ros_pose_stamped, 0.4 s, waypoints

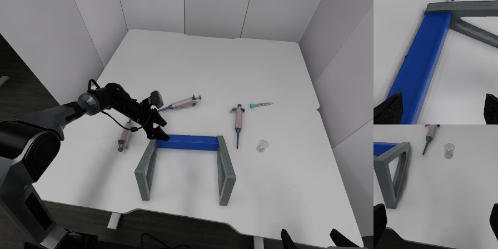R 99 -281 249, 82 12 -56, 16 -99 1, 101. L 379 112 151, 4 -64 -76, -89 -37 26, 76. Camera 24 -25 710, 57 9 -82, 15 -99 0
right_pose: {position: {x: 0.0989, y: -0.2806, z: 0.2487}, orientation: {x: -0.881, y: -0.072, z: -0.466, w: 0.033}}
right_gripper: {position: 0.1006}
left_pose: {position: {x: 0.3788, y: 0.1115, z: 0.1505}, orientation: {x: 0.803, y: -0.487, z: 0.198, w: 0.282}}
left_gripper: {position: 0.0758}

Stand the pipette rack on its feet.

left_pose: {position: {x: 0.4253, y: 0.0687, z: 0.0885}, orientation: {x: 0.721, y: -0.553, z: 0.236, w: 0.344}}
left_gripper: {position: 0.0754}
